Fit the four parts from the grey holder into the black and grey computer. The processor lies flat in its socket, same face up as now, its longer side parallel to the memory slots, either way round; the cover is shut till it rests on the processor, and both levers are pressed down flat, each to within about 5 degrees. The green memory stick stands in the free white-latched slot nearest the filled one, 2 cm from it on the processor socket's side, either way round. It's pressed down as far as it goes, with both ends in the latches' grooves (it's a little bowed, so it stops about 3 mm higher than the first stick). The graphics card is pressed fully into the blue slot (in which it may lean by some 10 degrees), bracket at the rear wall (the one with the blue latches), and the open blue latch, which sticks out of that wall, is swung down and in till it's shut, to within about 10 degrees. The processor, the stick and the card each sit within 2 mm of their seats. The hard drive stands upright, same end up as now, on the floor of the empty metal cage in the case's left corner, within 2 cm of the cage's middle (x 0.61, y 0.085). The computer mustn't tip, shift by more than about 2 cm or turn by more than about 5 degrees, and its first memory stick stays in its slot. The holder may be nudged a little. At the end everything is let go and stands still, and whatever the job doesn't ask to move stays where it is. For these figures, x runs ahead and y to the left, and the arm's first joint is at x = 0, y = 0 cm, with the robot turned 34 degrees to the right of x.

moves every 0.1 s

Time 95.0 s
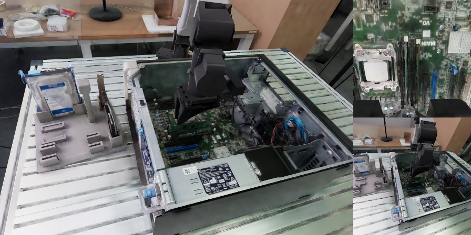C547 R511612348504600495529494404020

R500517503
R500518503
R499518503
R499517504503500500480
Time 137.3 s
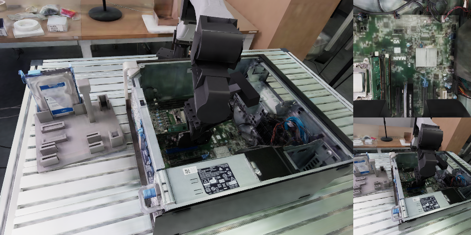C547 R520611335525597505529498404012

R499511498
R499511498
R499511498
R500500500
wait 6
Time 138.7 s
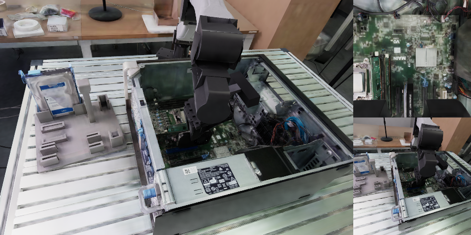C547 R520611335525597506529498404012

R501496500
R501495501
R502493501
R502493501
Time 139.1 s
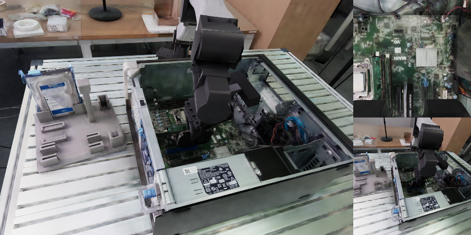C547 R520611335524597506528499404012

R502494500
R502496499
R502497498
R502497498
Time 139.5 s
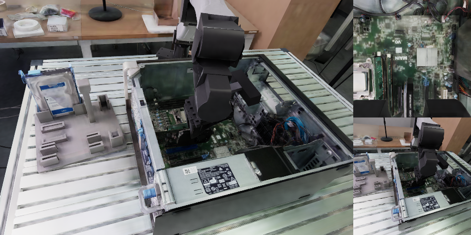C547 R520610335524597507528500404012

R502498498
R502498498
R502498498
R502498498
R502498498
R502498499
R502498499
R502499499
R502499499
R501499499
R501499499
R501499499
R501499499
R501499499
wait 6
R500501498
R499502498
R497504497
R496505496499500500490
R496505496
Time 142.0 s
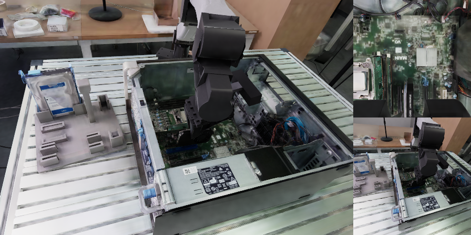C547 R520610335524597506529499404012

R496505496
R496505497
R496505497
R496505497
R496505497
R496504498
R496503499
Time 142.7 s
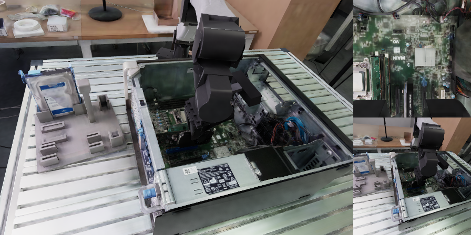C547 R520610334524597505529498404012

R496503500
R496503500
R496503500
R496502500
R496502501
R496502501
R496502501
R497502501
R497502501
R497501501
R496501501
R496501501
R497501501
R497501501
R497502501
R497501501
R497501501
R497501501
R497501501
R497501501
R497501502
R497501502
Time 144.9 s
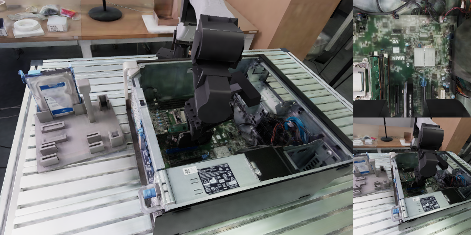C547 R520611334525597505529498404012

R496501502
R496500502
R496499502
R496499502
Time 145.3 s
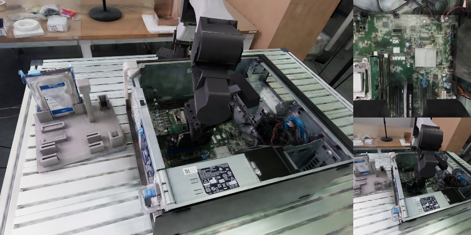C547 R520612334525597506529498404012

R497498501
R497497501
R497497501
R497497501
R497497501
R497497502
R497497501
R497499501
R497499501
R497499501
R497499501
R497505502
R497507501
R497506501
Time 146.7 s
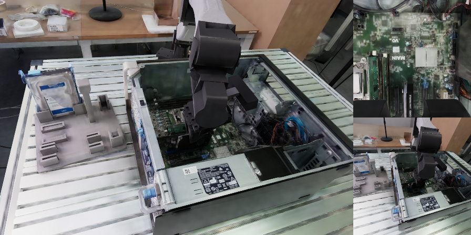C547 R520613334525597506529498404012

R498502501
R498503501
R498503501
R498504501
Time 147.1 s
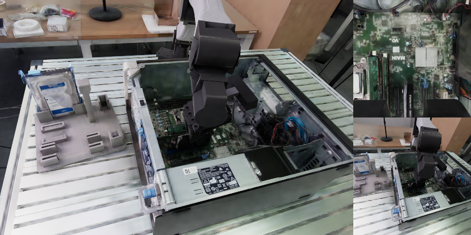C547 R519613334525597505529498404012

R498504501
R498504501
R498505501
R498505501
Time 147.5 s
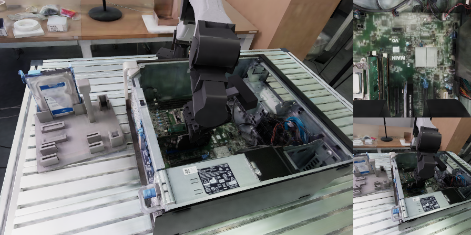C547 R519613334525597505529498404012

R498505501
R498506501
R498506501
R498506501
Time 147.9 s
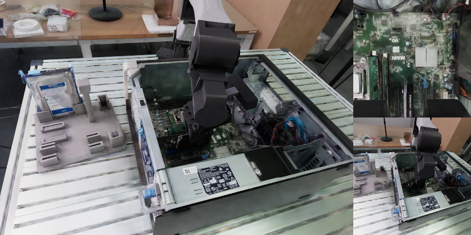C547 R519613335525597505529497404012

R498506501
R500500500500500500490
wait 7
R500500500500500500526
R500500500500500500526
R500500500500500500524
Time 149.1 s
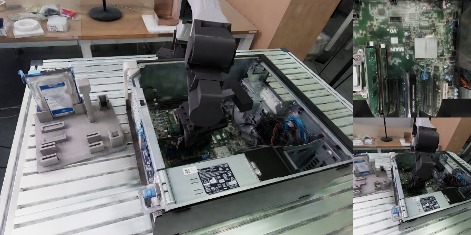C547 R514613333520598502527497404037

R512501504502499496500
R523501507503497494500
R525501507503497494500
R521501507503498494500
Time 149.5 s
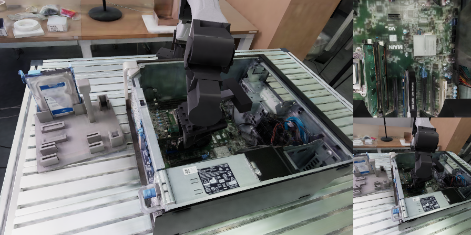C547 R516613333521598502528496404037

R512501507503499495500
R501491505501501497500
R495481503499501499500
R495471501496505503500
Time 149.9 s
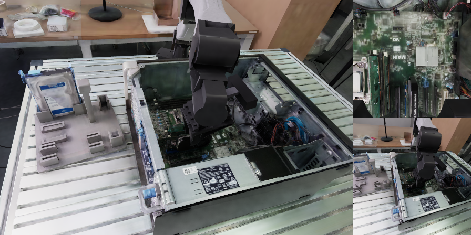C547 R519613335524597505529498404037

R495461497493510506500
R497457496491515510500
R498455495490518512500
R499463496491514510500
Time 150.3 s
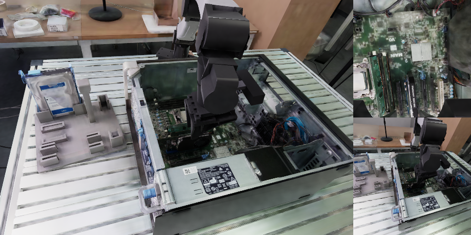C547 R519607335519598501519497402037

R498472496493510507500
R493481496495507505500
R491484496495505504500
R491486496495503504500
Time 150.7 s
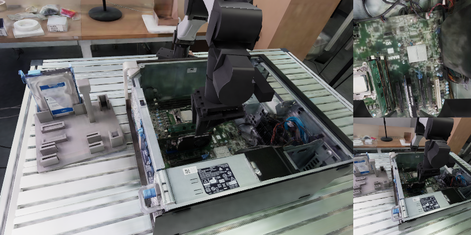C547 R521603335515599497514495401037

R492487496496503503500
R493488496496502503500
R495489496496501502500
R497492498497501501500
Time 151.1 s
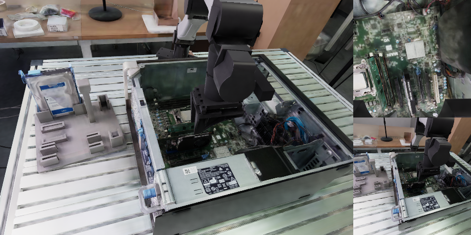C547 R519601334513599495512493401037

R499495498
R500499498
R501503498
R501503498
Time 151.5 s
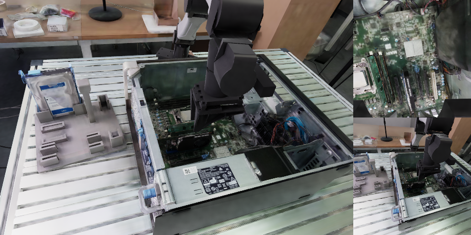C547 R519599334513599493512491401037

R501503498
R500503499
R500503499
R500503499
R500503500
R500503500
R500503500
R500503500
R500503500
R500503500
R500503500
R500503500
R500482500496512499500
R500462499490524499500
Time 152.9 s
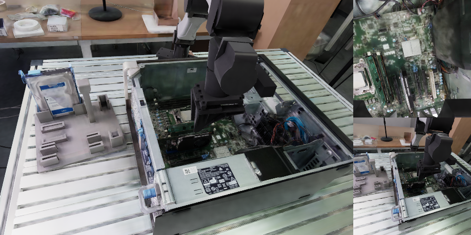C547 R519598333513599490507489401037

R497452499487535495500
R494448500486540491500
R489452500487542486491
R485456498487543482491
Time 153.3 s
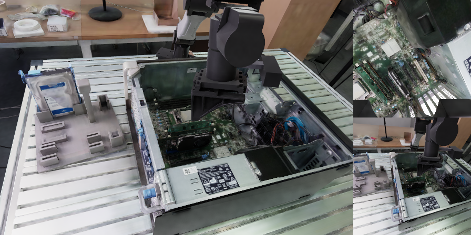C547 R516587332512596475470480407028

R481467498490542477491
R483475498492540474500
R487480496494537471489
R490482495494536469500
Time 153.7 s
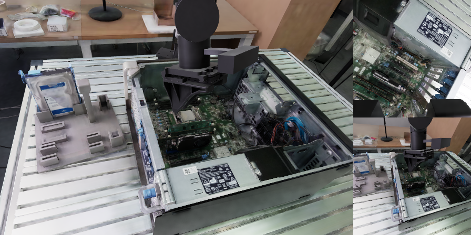C547 R506584331519591464431486429015

R491482494495534466490
R491484493496532465500
R491484493498530463494
R492487493499529462500
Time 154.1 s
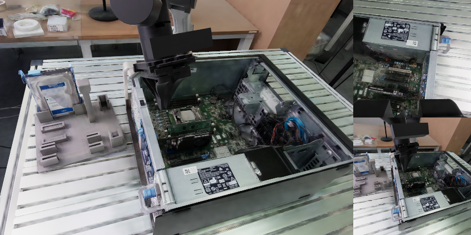C547 R498581329530582452409509459006

R493489492501527460500
R493494490503526460500
R494498490506525459496
R493499490507525459500
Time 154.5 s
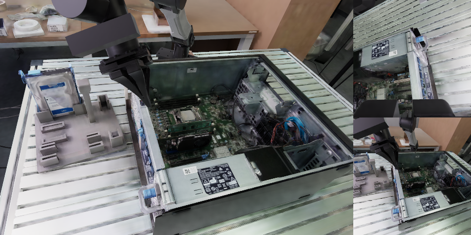C547 R491581327542571443410543488000

R494497490509525460500
R494493490510525461500
R494496491513526462500
R494499491516527463500
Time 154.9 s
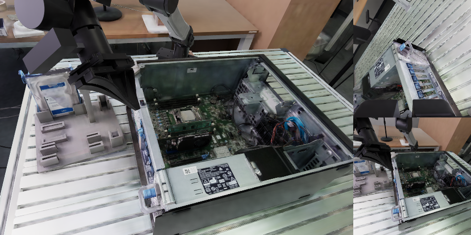C547 R485580325547562438431570517000

R494501492517528465500
R494505493518529466500
R497518495518529469500
R500521496515529473500
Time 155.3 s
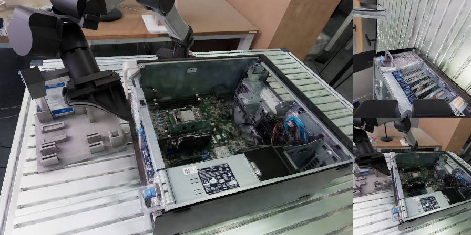C547 R483590325548562438465579551000

R505512497511521482500
R506501494507513491500
R503487491500506499500
R503486495499503501500
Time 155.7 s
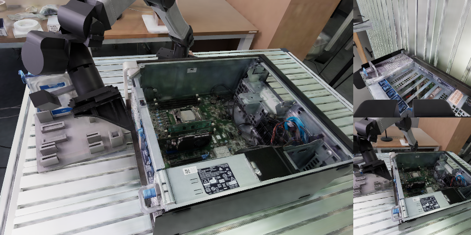C547 R483596325547563438483575564000

R502486498
R503486498
R504486498497500501500
R504486498497500502500
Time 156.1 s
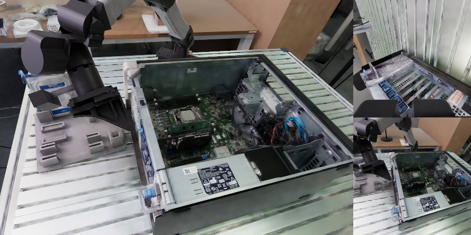C547 R483596325546564438484575565000

R504487499497500502500
R503488500
R502491500
R501498501
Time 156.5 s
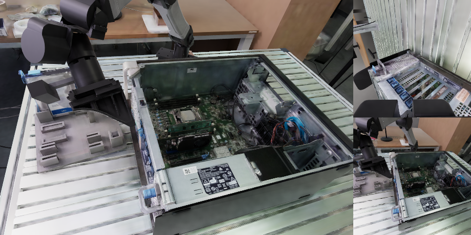C547 R484591324545562436482577562000

R500505502
R500508502
R500507502
R500506501
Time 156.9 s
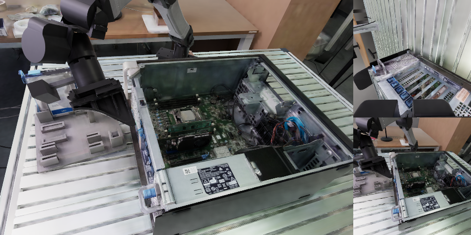C547 R484591324545562436482577562000

R500505501
R500505501
R500505501
R500503500
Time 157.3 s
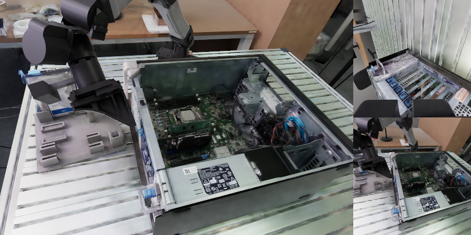C547 R484592324545563436482576562000

R499503500
R499502500
R500502500
R500502500
R500502500
R500502500
R499502500
R504503498
R509503497
R509503497
R508501497
R504499497
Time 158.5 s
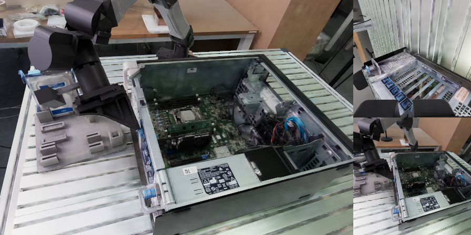C547 R486594324546563437483575564000

R501501497
R500504498
R500505498
R500505498
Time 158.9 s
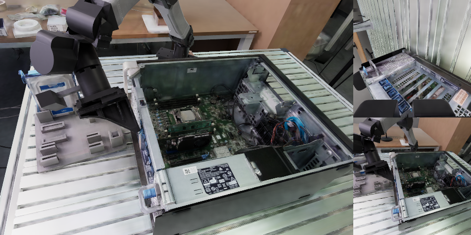C547 R486596324545563437483575564000

R500506498
R503505498
R505502498
R507499499
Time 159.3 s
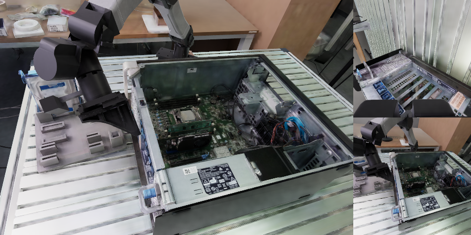C547 R487600324546564438484575564000

R509496498
R510492498
R510488498496500501500
R509486499496499501500
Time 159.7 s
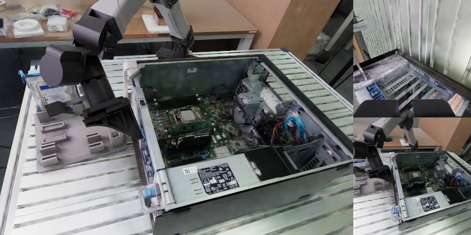C547 R488603325545564438484574565000

R509484499497499501500
R509484499497498500500
R509484499497498500500
R509484499497498500500
R509484499497498500500
R508484499497498500500
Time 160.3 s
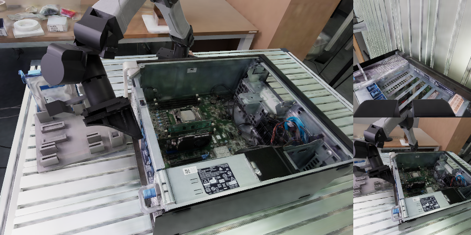C547 R488602324544565438484574565000

R508485499497498500500
R508487500497498499500
R507489500497498498500
R507489500497498497500
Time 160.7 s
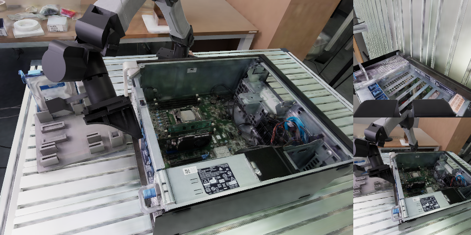C547 R488602324542565437482574565000

R507489500498498497500
R507490500498498497500
R493490498498498497500
R479490495498498497500
R468486503498498497521
R459483509496499497521
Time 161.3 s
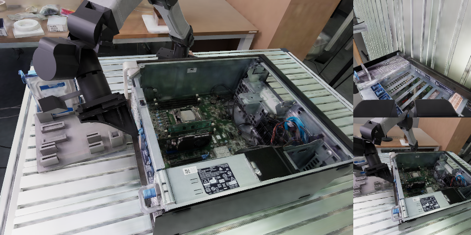C547 R484597324544564437482575564012

R462487513496499497519
R467505520502500500533
R470521524507502501533
R469527524509503503523
